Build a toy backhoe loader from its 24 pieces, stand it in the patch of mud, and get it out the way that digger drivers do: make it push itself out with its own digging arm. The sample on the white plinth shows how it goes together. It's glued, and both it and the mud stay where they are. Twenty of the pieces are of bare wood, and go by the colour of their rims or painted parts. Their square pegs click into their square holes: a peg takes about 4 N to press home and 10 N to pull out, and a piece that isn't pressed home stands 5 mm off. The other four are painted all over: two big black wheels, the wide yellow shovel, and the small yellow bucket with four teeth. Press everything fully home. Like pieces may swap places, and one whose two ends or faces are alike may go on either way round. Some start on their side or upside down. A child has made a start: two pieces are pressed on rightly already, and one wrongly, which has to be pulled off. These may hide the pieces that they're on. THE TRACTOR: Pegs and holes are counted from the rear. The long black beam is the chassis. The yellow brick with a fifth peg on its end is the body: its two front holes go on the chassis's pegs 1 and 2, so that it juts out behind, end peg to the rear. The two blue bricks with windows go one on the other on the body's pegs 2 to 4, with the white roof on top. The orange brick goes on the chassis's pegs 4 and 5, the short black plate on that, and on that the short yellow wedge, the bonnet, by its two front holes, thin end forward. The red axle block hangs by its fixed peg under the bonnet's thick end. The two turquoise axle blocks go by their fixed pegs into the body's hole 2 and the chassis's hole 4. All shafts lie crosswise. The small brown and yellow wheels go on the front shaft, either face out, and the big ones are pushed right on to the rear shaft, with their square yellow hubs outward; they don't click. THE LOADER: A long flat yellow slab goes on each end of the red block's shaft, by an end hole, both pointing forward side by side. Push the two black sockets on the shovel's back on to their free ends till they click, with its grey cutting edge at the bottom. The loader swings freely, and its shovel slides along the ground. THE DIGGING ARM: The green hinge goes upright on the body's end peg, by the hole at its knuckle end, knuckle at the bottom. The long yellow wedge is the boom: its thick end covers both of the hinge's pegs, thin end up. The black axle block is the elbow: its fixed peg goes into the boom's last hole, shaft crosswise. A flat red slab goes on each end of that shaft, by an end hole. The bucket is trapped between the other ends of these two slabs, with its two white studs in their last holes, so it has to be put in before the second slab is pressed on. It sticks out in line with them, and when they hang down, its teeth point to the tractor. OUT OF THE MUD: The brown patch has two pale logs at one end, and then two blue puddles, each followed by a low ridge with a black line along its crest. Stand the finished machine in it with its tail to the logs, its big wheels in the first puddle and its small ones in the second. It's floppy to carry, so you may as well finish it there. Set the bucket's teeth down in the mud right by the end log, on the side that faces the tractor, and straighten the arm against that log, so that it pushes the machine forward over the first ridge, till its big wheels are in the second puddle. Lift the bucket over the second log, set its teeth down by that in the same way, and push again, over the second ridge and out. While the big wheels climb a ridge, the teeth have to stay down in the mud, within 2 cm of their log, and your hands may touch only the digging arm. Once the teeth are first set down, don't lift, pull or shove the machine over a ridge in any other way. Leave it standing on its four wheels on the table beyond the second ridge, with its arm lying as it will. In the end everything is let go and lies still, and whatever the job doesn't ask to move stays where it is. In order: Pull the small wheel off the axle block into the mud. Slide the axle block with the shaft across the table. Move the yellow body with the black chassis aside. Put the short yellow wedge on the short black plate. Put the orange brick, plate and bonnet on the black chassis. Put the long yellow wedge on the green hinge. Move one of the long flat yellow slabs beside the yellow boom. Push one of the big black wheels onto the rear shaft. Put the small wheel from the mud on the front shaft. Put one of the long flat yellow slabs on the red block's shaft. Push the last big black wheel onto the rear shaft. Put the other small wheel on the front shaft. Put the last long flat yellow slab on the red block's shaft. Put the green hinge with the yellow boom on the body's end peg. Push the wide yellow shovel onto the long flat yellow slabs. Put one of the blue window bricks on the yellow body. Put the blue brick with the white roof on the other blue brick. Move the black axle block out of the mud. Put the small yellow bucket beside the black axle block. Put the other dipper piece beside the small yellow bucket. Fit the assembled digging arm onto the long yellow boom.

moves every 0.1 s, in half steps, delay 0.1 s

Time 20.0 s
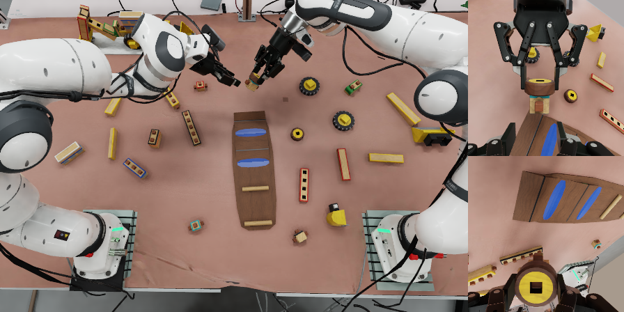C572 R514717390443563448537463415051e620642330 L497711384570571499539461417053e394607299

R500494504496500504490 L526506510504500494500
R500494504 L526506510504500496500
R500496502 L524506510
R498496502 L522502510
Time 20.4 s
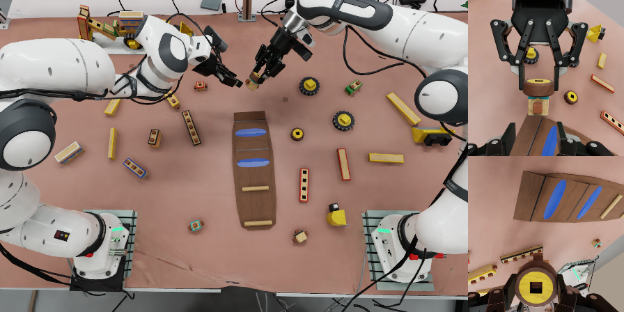C572 R515717390442563448537463415051e621642330 L499712384571571499538461417053e395608301

R498496500 L518500508
R498496500 L516498508
R498496502 L514498508
R498496504 L514498510
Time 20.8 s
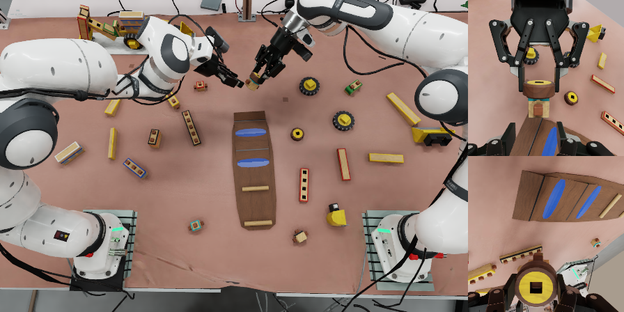C572 R515717390442562447537462415051e621642331 L500713384571571499538461416053e396609301

R498496504 L512498508
R498498504 L512498508
L508498504
L504498504
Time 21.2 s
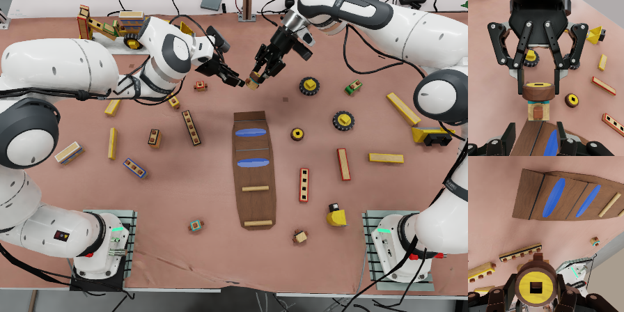C572 R515716390442561447538462415051e621643331 L501713385571570500538461416053e396609302

L502498502
hold
hold
hold
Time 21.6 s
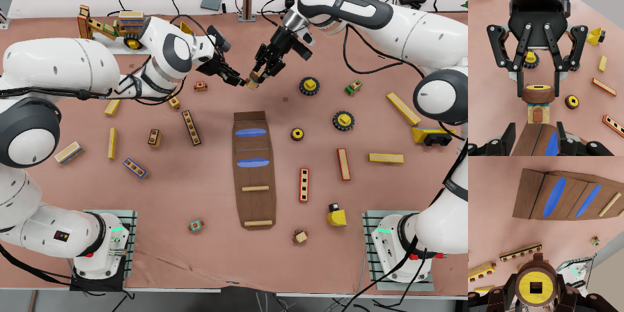C572 R514716390442561447538462415051e621643331 L502713386572570501538461416053e396610302

hold
L504506498
L508512498
L520524496
L530534496
L538538498
L538538500
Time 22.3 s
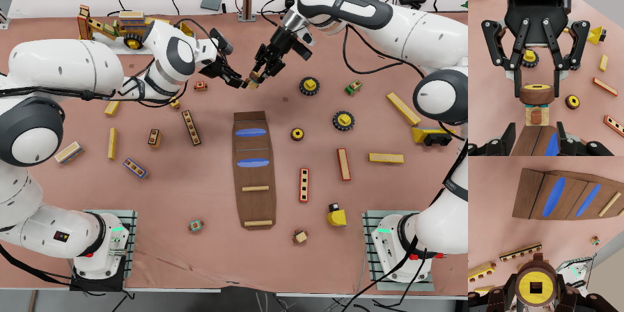C572 R514716390442561447537462415051e621643331 L504715385571570501538462416053e397611304

L534532504502500500500
L528524506
L522518506
L518512504
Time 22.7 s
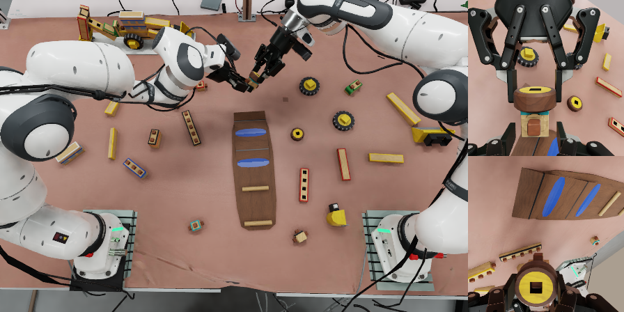C572 R514716390442561446537462416051e621643331 L509721385571570501538462416053e400614307

L514508504
L512508504
L512508504
L512508502
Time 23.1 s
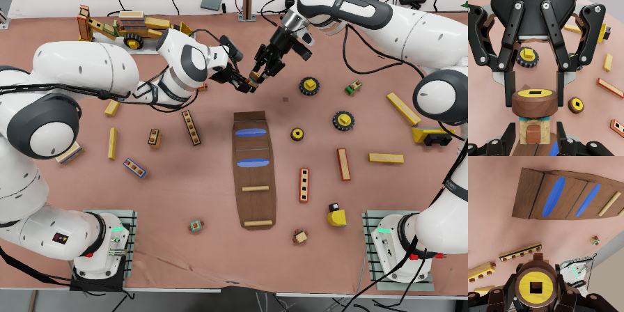C572 R514716390442561446537462416051e621643331 L511722385571570501538462416053e401616308

L510508502
L508504502
L506502502
L504500502
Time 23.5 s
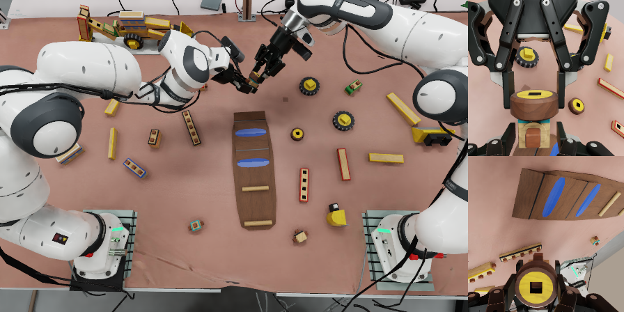C572 R514716390442561447537462415051e621643331 L512723385571570501538462416053e402616309

hold
hold
L502500500500500500460
L500500500500500500460
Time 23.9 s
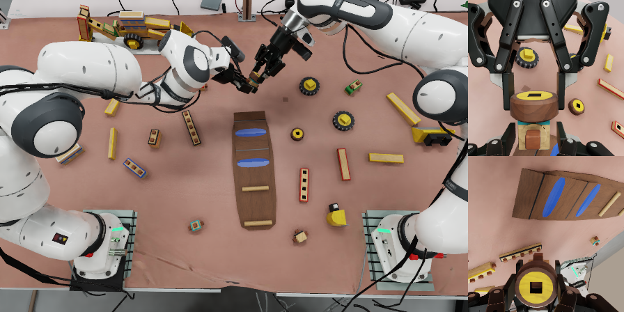C572 R514716390442561447537462415051e621643331 L512723385572570501538462416052e402617309

L500502500500500500460
L500500500500500500463
L500500500500500500468
L500500500500500500468
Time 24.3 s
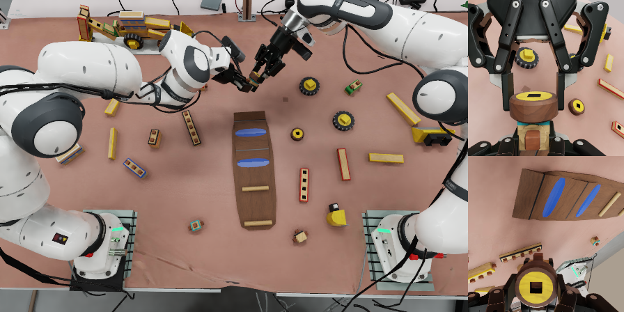C572 R514716390442561447537462415051e621643331 L512723385572570501538462416032e402617309

L500500500500500500468
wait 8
R502498502 L496506496
R506494506 L492512492498500502490
R508492508 L490518490
R510488512 L486522486496502504490
R512486516502502500490 L482528482496502504490
R516482518 L480532478496504506490
R518480522 L476538474496504506490
R520476526 L472544472494504506490
R522474528504504500490 L470548468494504508490
R526472532 L468552466494506508490
R526470532 L466552464494506508490
R528468534504504502490 L464558462494506510490
R528466536504504502490 L462560460494506510490
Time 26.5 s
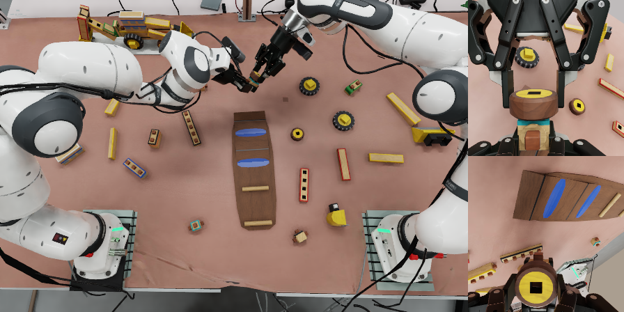C572 R515716391442562447537462415051e621643331 L512724385571570501538463416032e402617309

R520474522 L472540470496506508490
R514488508 L480514484
R508498500 L484500492
R506502498 L486496494
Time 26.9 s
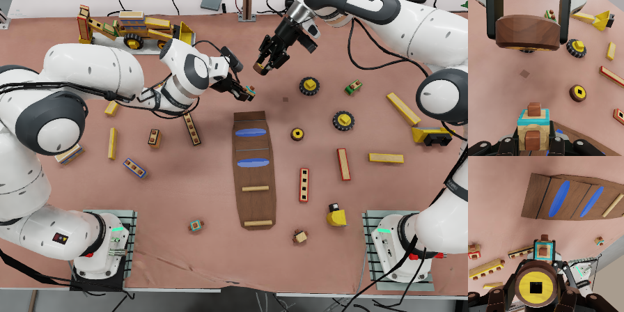C572 R518712395441563450535465413051e622641331 L509732381569572498538461416032e403618311

R506502498 L486496494
R506502498 L486496494
R506502500 L486496494
R504502502 L486496494
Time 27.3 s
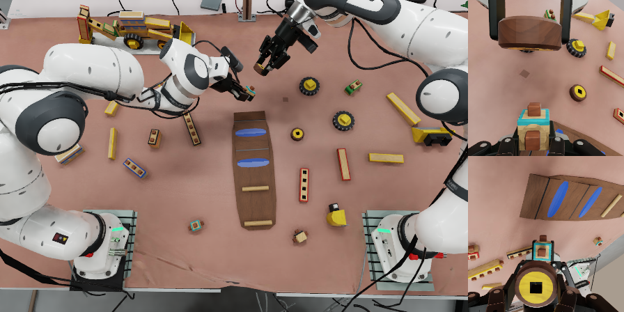C572 R518712395441563450536464414051e622641331 L509732381569572498538461416032e403618311

L486496494
L488494494
R496500502 L492492494
R494500502 L496492494
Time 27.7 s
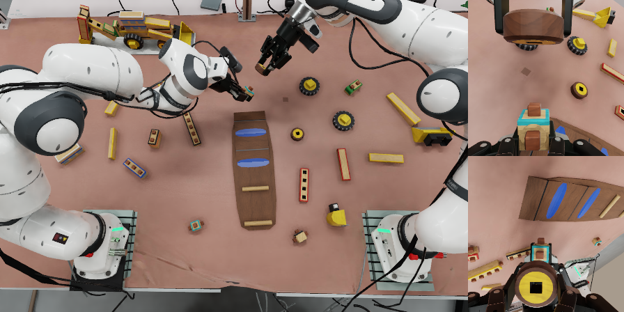C572 R519712395441563449536464414051e622642331 L508732381568573498538462415032e402617310

R494498500 L500496494
R494498500
R496498500
hold
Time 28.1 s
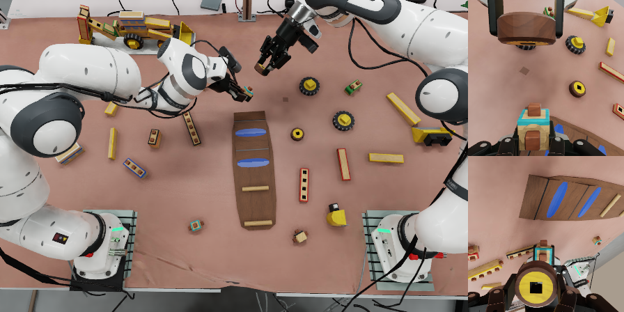C572 R518712395441562449536464414051e622642331 L507731380568573497537462415032e402616309

hold
L502502502
L502502502
L502502502
L504502502
L504502502
L504502502
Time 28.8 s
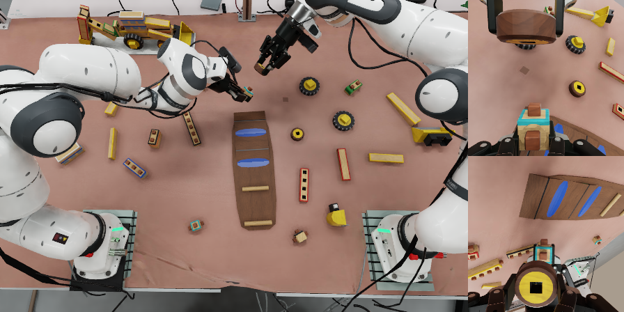C572 R518712395440562449536464414051e622643331 L507731380568573497538462415032e402616309

R506508498504500496490 L504502502
R512518496508498492490 L504502502
R524534494516494486490 L504502502
R534552492522492480490 L504502502
R544568488532490472490 L504502502
R556578485538486468490 L504502502
